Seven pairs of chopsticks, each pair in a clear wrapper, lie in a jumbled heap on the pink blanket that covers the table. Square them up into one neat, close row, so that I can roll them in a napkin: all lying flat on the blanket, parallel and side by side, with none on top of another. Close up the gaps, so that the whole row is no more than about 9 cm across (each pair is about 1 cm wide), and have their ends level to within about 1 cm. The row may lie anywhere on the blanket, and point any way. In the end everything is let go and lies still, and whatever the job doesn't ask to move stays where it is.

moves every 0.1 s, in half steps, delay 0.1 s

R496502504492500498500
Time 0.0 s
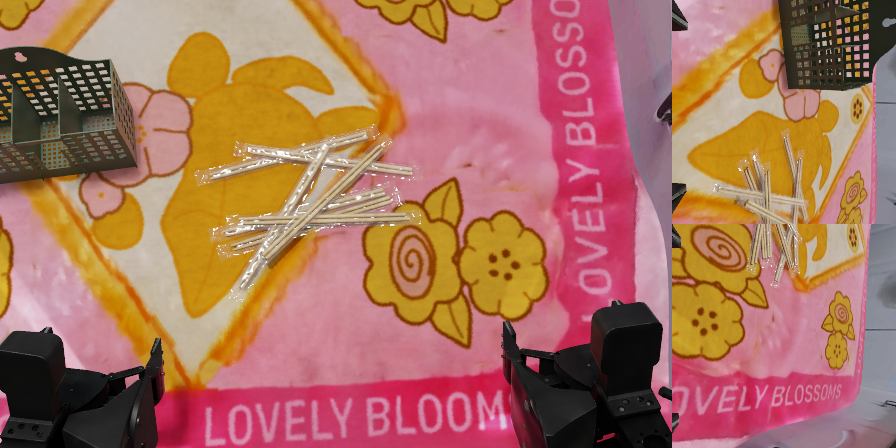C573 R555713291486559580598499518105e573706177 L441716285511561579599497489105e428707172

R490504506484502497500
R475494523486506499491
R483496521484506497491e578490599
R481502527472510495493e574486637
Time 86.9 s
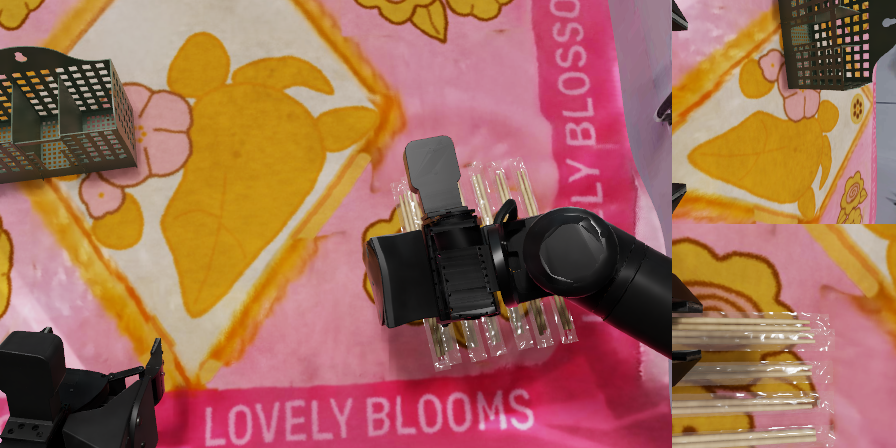C573 R525736304496598521598500520027e597667253 L441716285511561579599497489105e428707172

hold
R502476500498498500504
R504450502496498498500
R521454513492500494540
R531474517488502489540
R531488519489502487533
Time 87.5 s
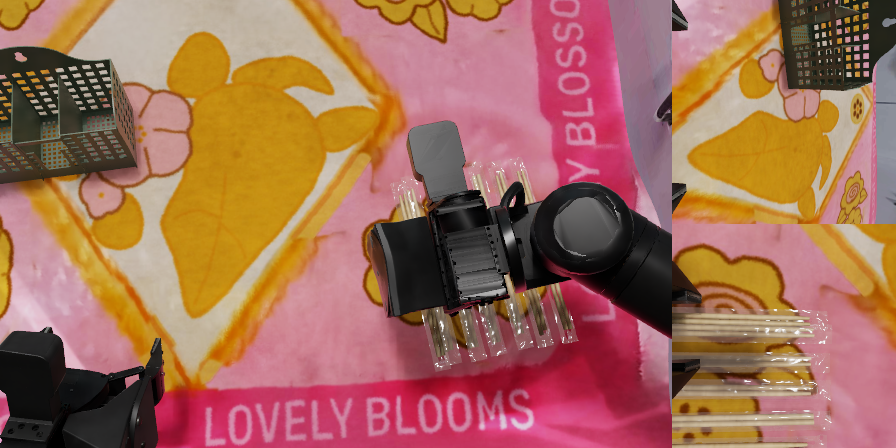C573 R528730304499599515598498521050e597663255 L441716285511561579599497489105e428707172

R521490513490500492515e489456526
R516492511494500494505e495454522
R521492513496500492527
R518494509494502494526
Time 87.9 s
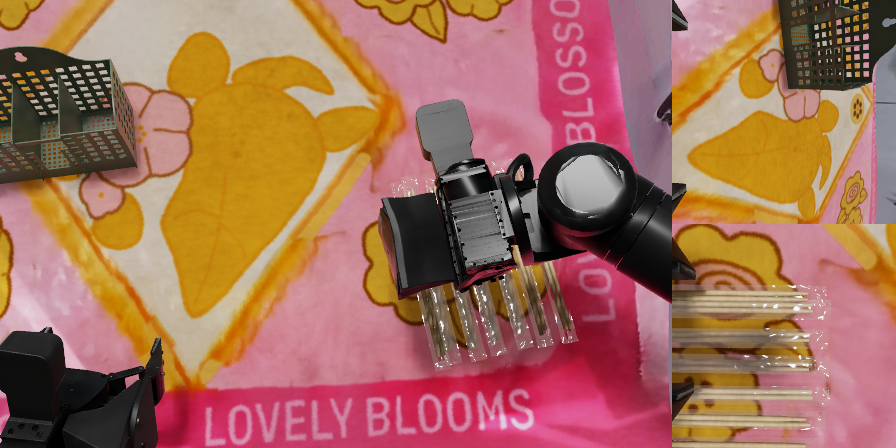C573 R532728306505600508598493521077e595657259 L441716285511561579599497489105e428707172

R512496507494500496518
R510496506496500496505e493466514
R512496507496500496500e493460516
R518494509496500492500
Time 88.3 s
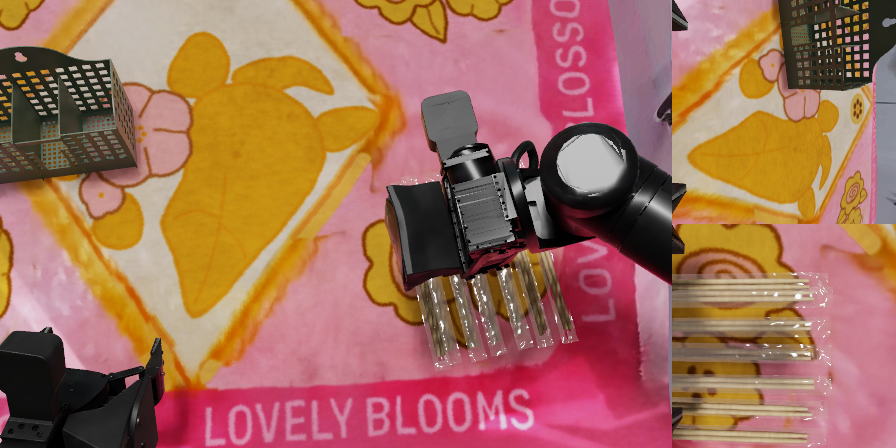C573 R534727307508600504598492521100e594653261 L441716285511561579599497489105e428707172

R510496506
hold
Re500488504
Re500488502
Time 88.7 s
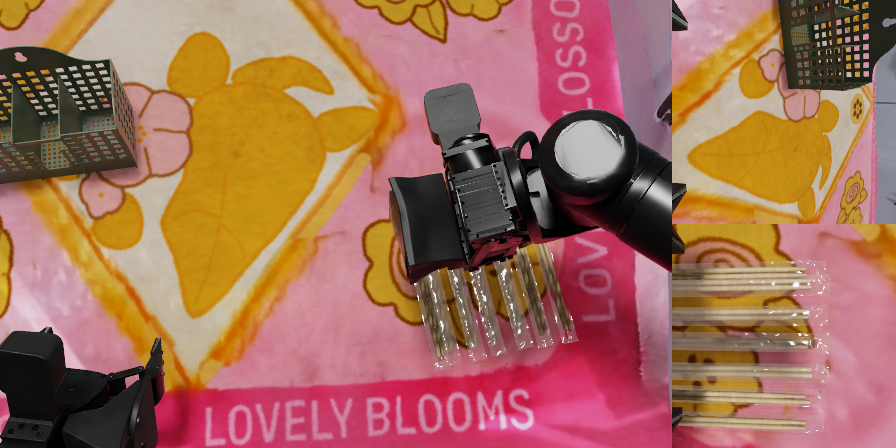C573 R536727308510599502597490520100e593650262 L441716285511561579599497489105e428707172

hold
hold
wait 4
R494518498
R486538497
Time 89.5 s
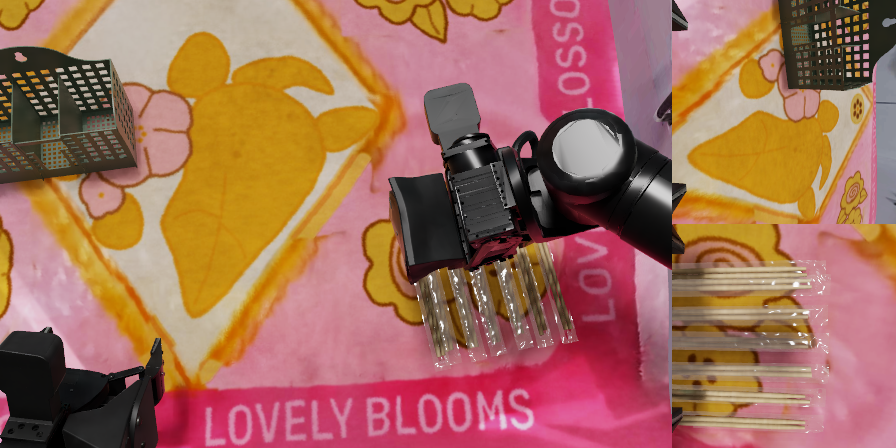C573 R536727308510599503597489520100e592649263 L441716285511561579599497489105e428707172

R486554493
R488558493
R494550496
R500542496e488508503
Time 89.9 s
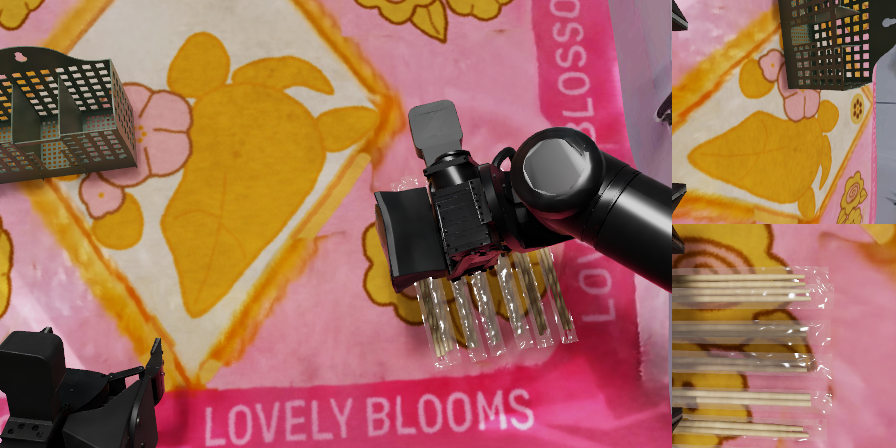C573 R533737308510599503597490521100e589653263 L441716285511561579599497489105e428707172

R502528500e494500504
R506514502
R516504507
R530502507
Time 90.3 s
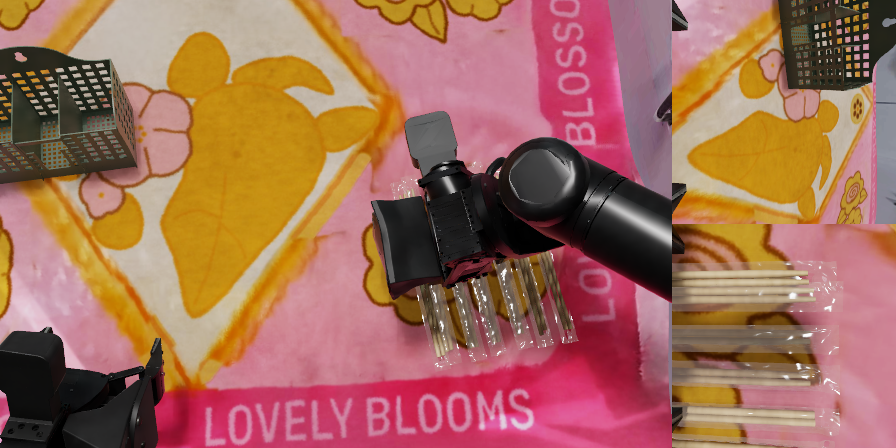C573 R533741307510599502597490521100e588654264 L441716285511561579599497489105e428707172

R540500510
R540500510
R540500510
R540500508
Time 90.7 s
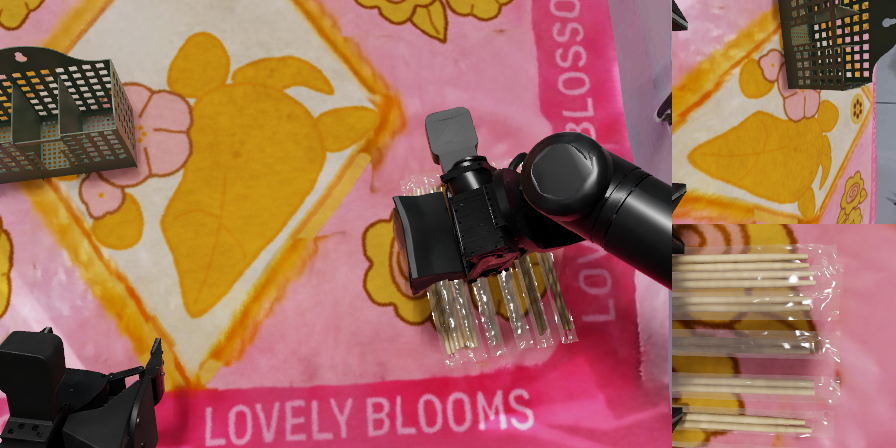C573 R538741308510599502597490521100e590653263 L441716285511561579599497489105e428707172

R540500508
R540500510
R540500510
R542500510
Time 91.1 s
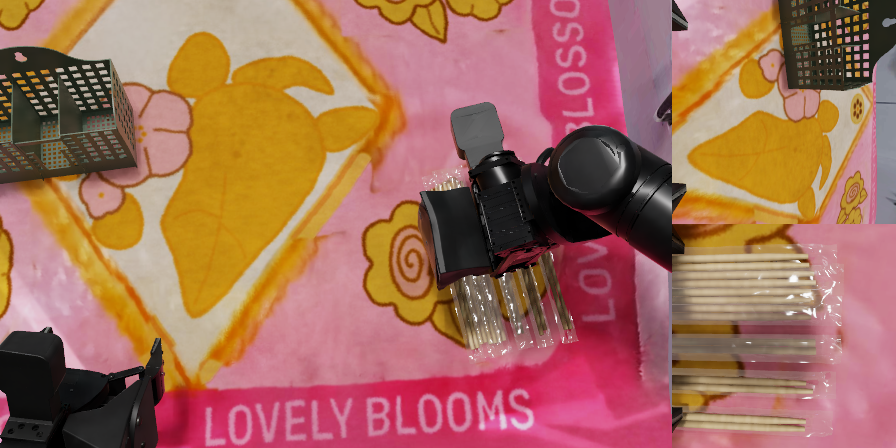C573 R545742310510599502597490521100e593652262 L441716285511561579599497489105e428707172

R540500508
R540500508
R540500508
R540500510
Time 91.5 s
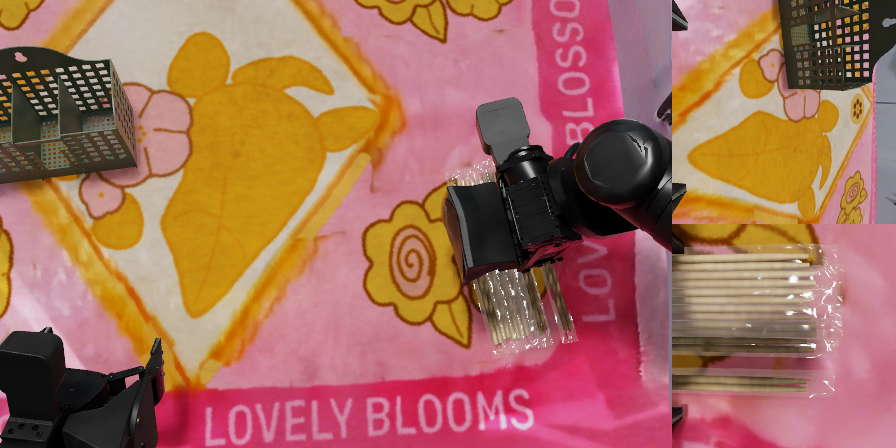C573 R552742311510599502597490521100e595651260 L441716285511561579599497489105e428707172

R526498507
R512498503e504508494
R502476500e508502494
R496456498
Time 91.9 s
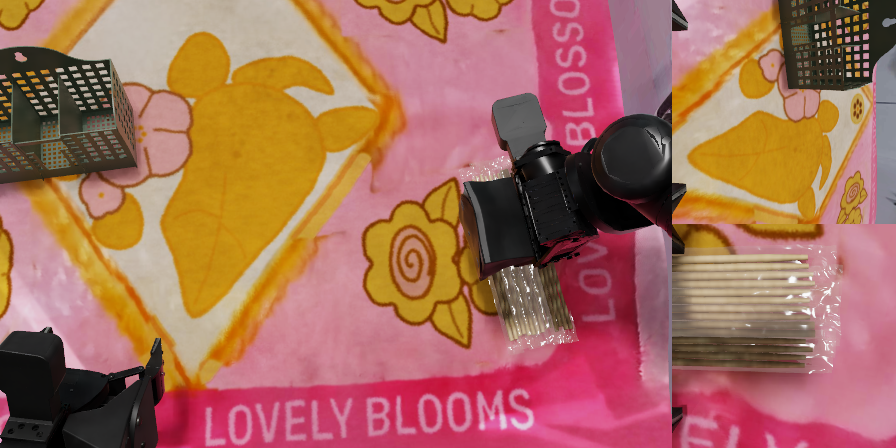C573 R556741312511599502597489521100e597651260 L441716285511561579599497489105e428707172

R496426502
R500406504
R504412508
R504428506
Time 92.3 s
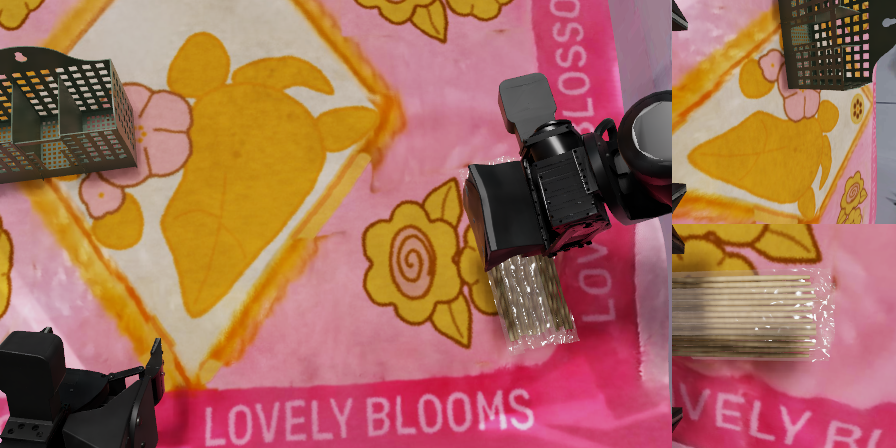C573 R555726311510599501597489521100e599646259 L441716285511561579599497489105e428707172

R504462504
R504488502
R506500500
R504500500
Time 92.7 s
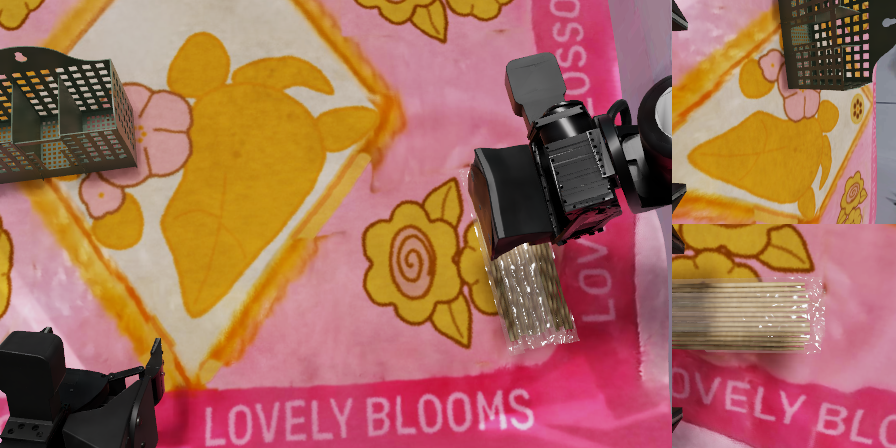C573 R555719312510599502597489521100e601643259 L441716285511561579599497489105e428707172

R504500500
R504500500
R504500500
R504500500
R504500500
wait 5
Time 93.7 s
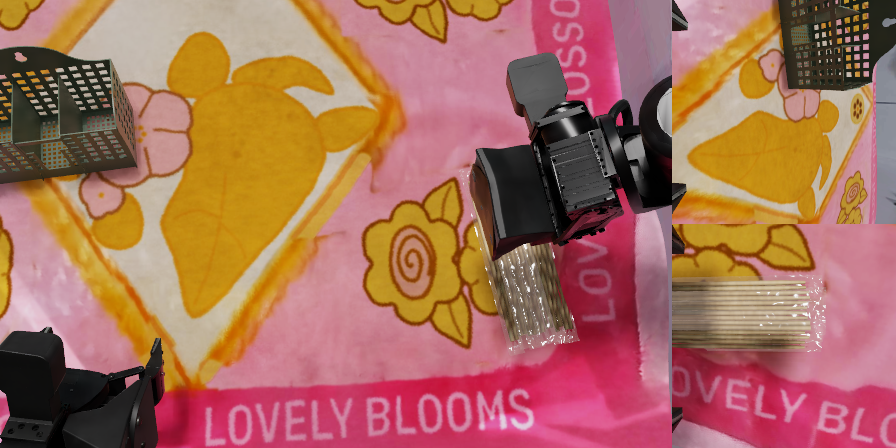C573 R555719312510599502597489521100e601643259 L441716285511561579599497489105e428707172

hold
hold
hold
hold
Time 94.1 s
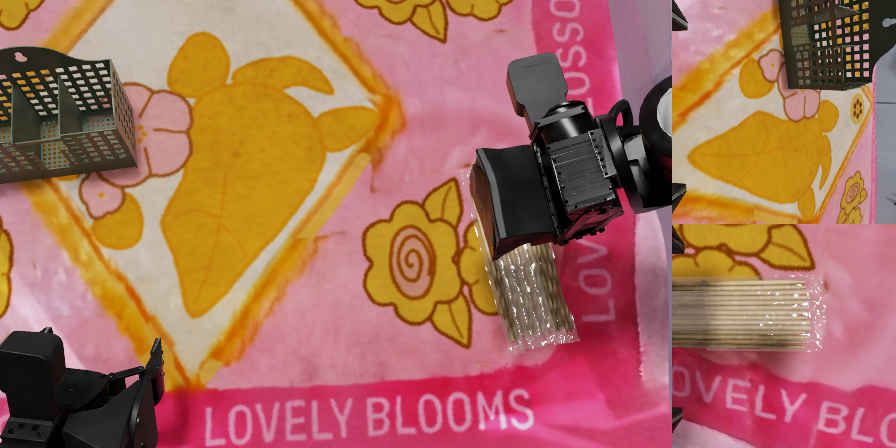C573 R555719312510599502597489521100e601643259 L441716285511561579599497489105e428707172

hold
hold
hold
hold
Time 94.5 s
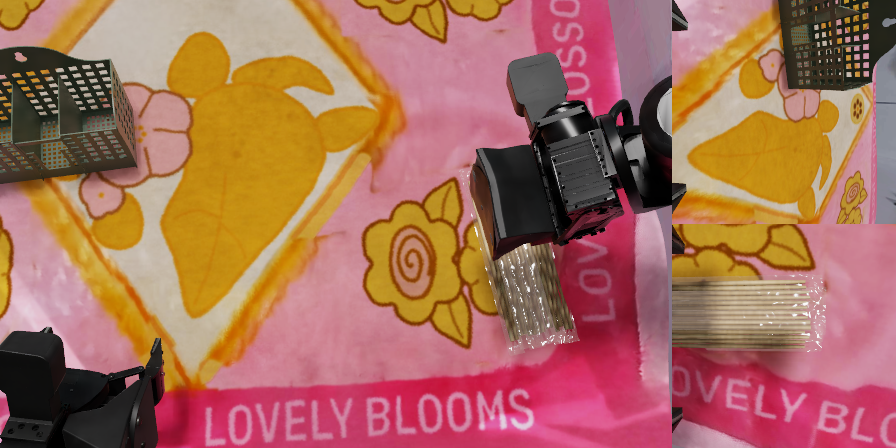C573 R555719312510599502597489521100e601643259 L441716285511561579599497489105e428707172

done
